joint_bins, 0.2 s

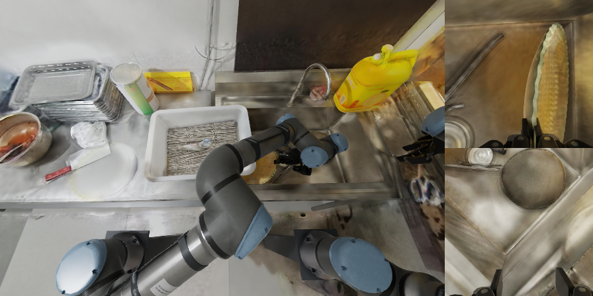R joints -125 -94 -117 -57 100 -80, 340 -699 131, 12 12 -99, 71 -71 0, 57. L joints -145 -159 -42 -92 110 128, 393 -283 -94, 7 51 -86, 12 85 52, 7. Camera 80 -8 757, 42 0 -91, -1 -100 -1

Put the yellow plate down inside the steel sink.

128 128 128 128 128 128 168 128 123 132 129 128 128 0
